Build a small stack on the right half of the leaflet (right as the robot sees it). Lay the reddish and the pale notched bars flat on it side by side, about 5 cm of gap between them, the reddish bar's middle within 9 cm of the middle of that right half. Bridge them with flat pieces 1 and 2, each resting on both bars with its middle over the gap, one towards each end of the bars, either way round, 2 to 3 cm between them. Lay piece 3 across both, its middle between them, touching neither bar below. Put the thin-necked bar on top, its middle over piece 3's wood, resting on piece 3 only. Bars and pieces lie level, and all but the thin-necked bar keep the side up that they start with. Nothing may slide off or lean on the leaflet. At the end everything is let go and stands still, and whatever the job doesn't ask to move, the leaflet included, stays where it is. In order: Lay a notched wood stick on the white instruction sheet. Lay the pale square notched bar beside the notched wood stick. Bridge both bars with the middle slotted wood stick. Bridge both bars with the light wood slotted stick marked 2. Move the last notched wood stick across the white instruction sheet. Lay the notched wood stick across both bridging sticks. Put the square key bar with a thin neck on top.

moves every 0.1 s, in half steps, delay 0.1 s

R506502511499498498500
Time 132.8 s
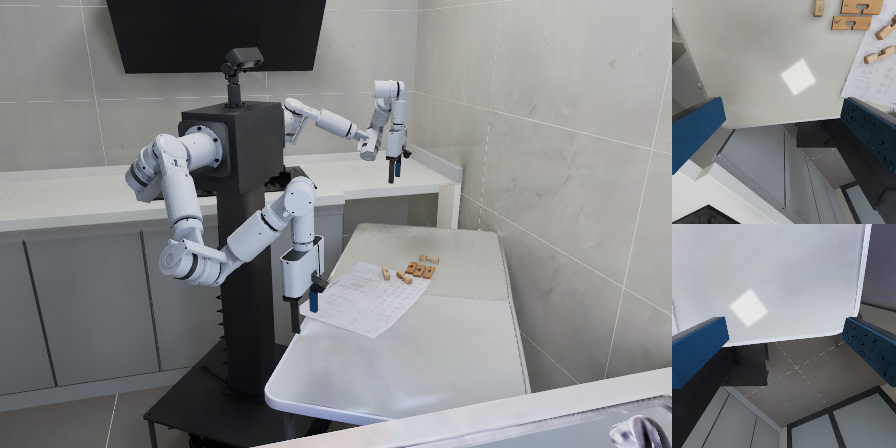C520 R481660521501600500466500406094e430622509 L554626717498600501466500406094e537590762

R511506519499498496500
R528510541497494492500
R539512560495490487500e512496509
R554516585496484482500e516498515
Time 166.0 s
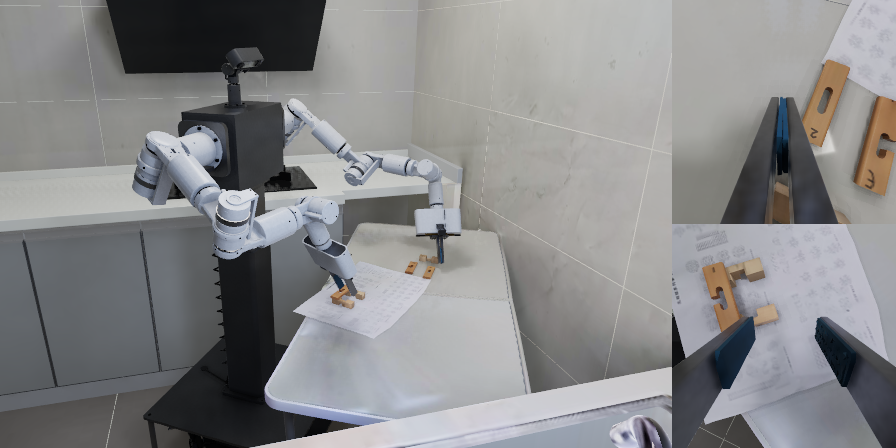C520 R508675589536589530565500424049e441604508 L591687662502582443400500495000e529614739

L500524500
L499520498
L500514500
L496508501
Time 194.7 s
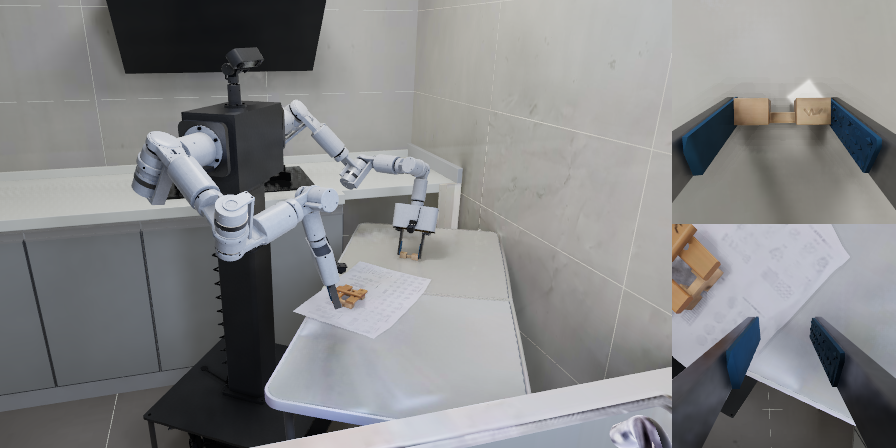C520 R499676570525597506523500403041e442605510 L567691690484592463408500539069e525620759

L496470495
L491464488
L476472468500502500490
L461482450
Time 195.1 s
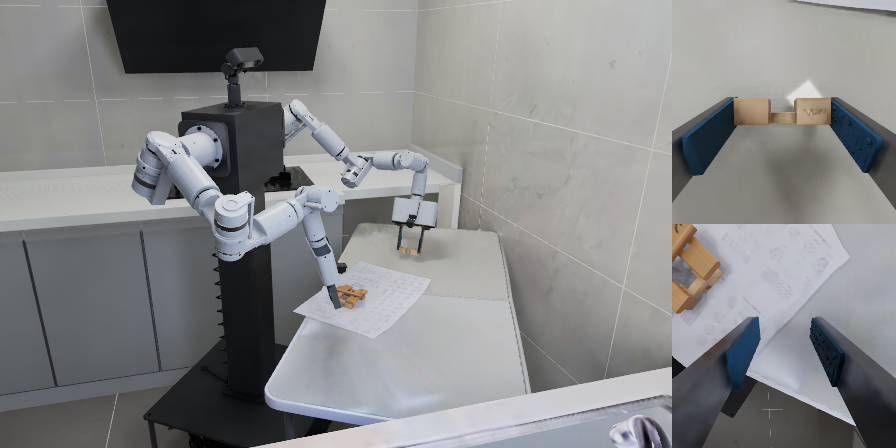C520 R499676570525597506523500403041e442605510 L565684686484592463408500539069e526620758

L441484426500506500490
L427488409500508500490
L418488398500508500490
L417486394500508500490
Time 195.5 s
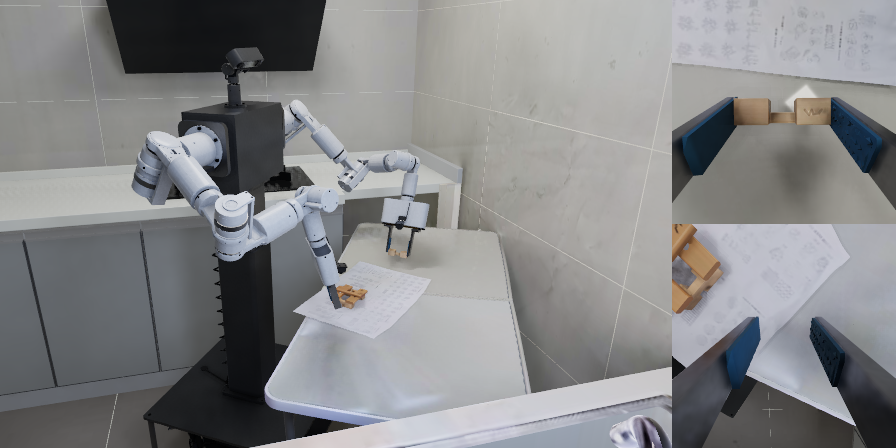C520 R499676570525597506523500403041e442605510 L548681665482592464410499543069e524624747

L415486393498508501490
L415486393497506499490
L414486391499508498490
L414484391500508500490
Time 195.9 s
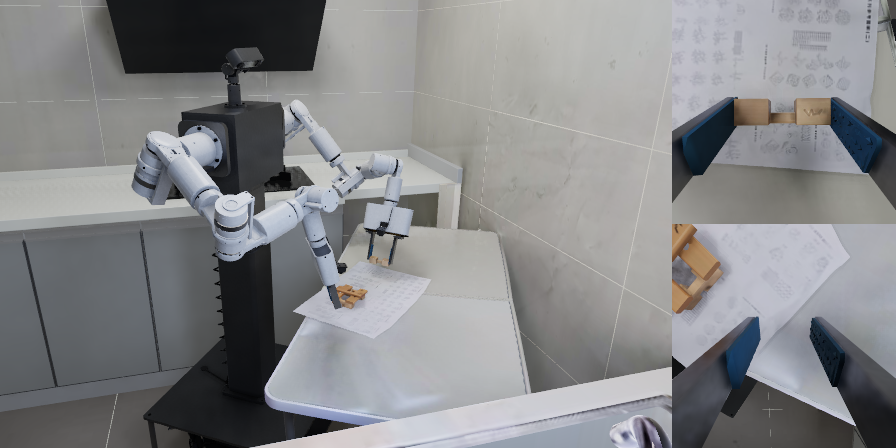C520 R499676570525597506523500403041e442605510 L531679644481591464412500547069e521625732

L411484390500508500490
L414484391500508500490
L424484400500506500490
L429486409498506501490
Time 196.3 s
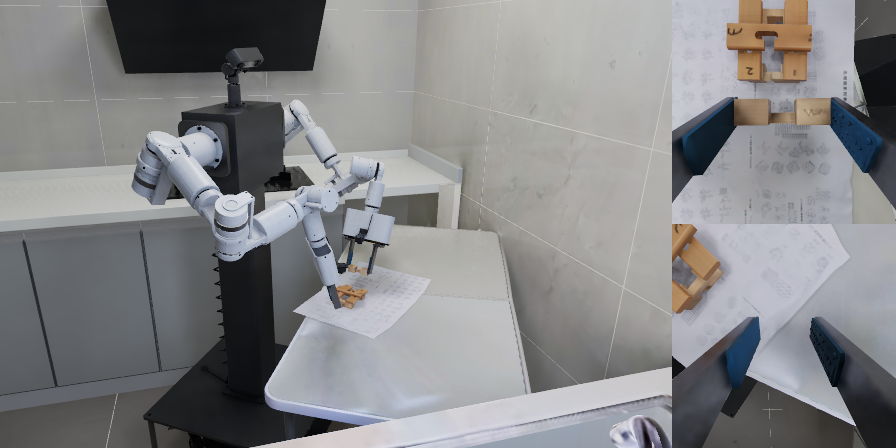C520 R499676570525597506523500403041e442605510 L513675621479592466414499552069e515623713

L446492432
L462498452
L480506473
L492514490500502500490
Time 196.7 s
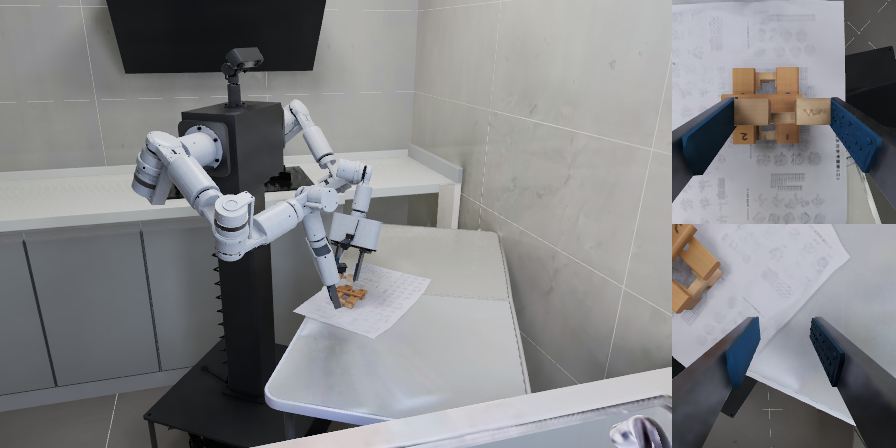C520 R499676570525597506523500403041e442605510 L504675610478591465415500553069e510621703

L499514498
L500512500
L500506500
hold
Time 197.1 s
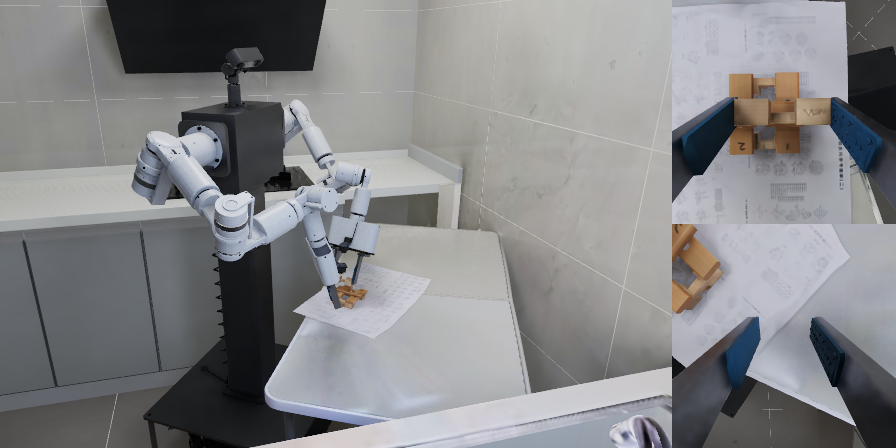C520 R499676570525597506523500403041e442605510 L504677610478591465415500553069e509621702

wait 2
L500506500
L503510501500498500490
L503516501
L503520501502498499490
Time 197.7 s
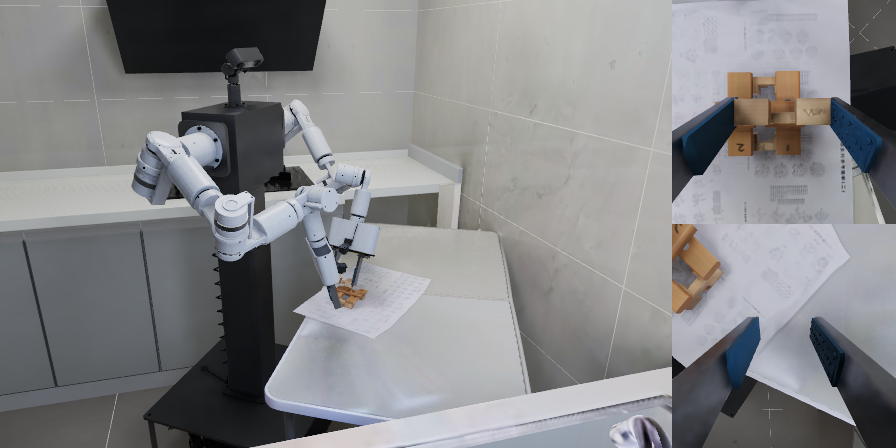C520 R499676570525597506523500403041e442605510 L505679610478591465415500553069e509622702

L502516499
L500512500
L500506500
hold
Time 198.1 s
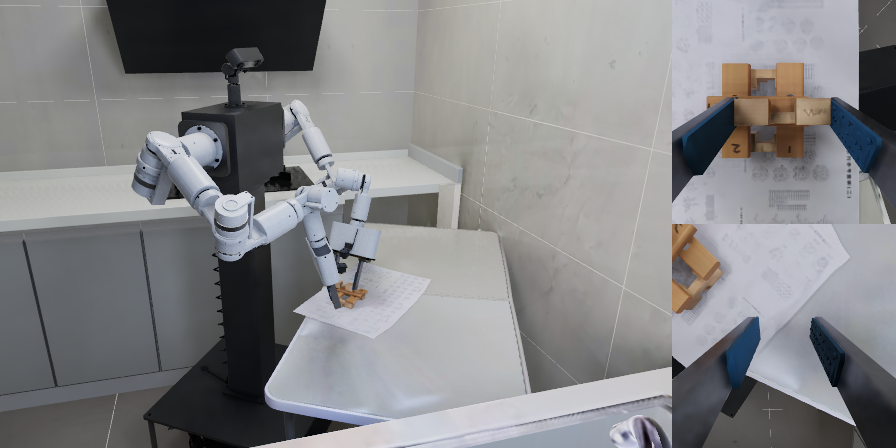C520 R499676570525597506523500403041e442605510 L505682610479592466415500552069e508622703

hold
hold
L500498500500500500521
L500498500500500500521
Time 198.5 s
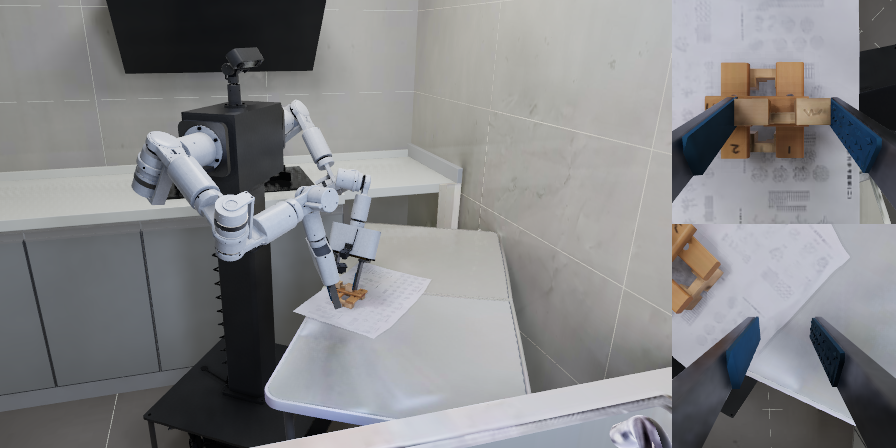C520 R499676570525597506523500403041e442605510 L505682610479592466415499552076e508622703

L500498500500500500513
hold
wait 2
L500490500
L500480500
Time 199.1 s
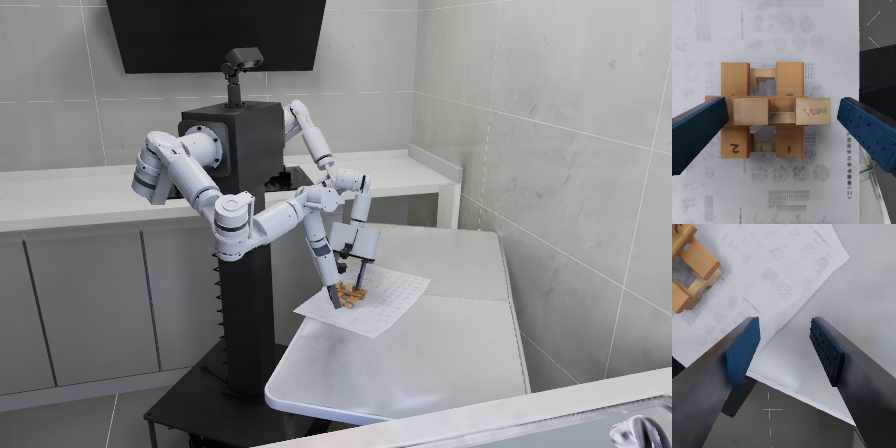C520 R499676570525597506523500403041e442605510 L505681610479592466415500552089e509622703

L502468506
L505460513
L514462533
L524468555
